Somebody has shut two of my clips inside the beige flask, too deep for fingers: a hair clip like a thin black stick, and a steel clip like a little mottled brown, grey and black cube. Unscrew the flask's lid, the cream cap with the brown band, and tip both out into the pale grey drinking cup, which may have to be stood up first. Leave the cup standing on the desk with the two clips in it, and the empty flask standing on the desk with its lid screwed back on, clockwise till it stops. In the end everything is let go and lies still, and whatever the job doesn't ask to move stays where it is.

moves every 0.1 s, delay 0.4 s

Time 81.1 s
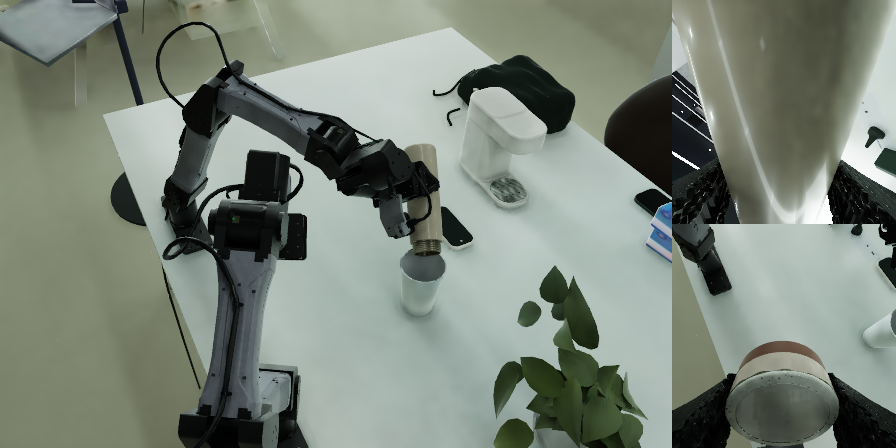C545 R476675419501579562600498501063 L545696470575549546434565539064

L494494494524495504490
L492495497523495504490
L492495500521495504490
L492496505517495503490
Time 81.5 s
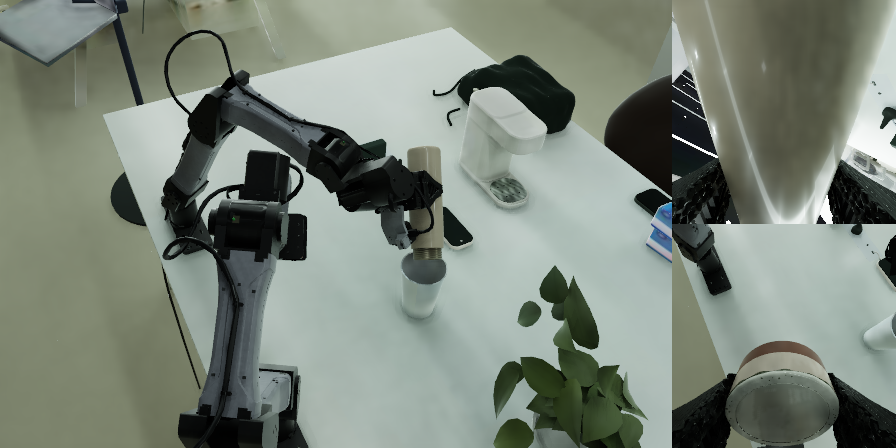C545 R476675419501579562600499500063 L545694465575541553434557549064

L493496505516495503490
L493496503515496503490
L494497500516496503490
L493498498516496503490
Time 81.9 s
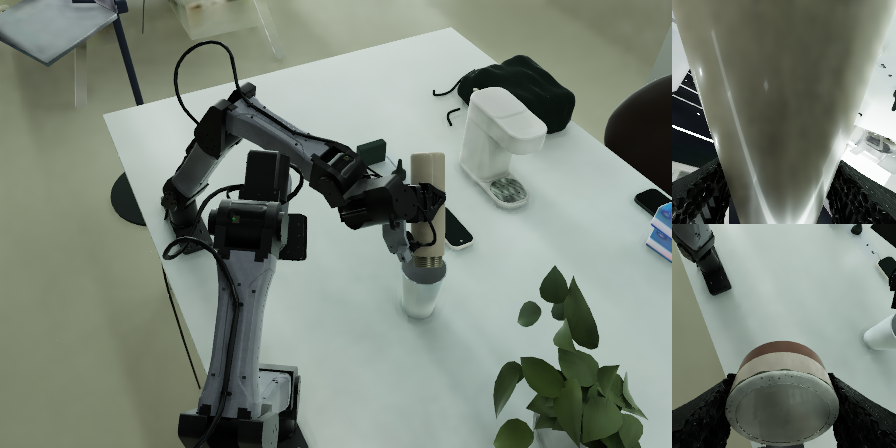C545 R476675419501579562600499500063 L545693461574534558434549556064

L493498500515496503490
L492499503513496503490
L492499507512496503490
L493499508510496502490
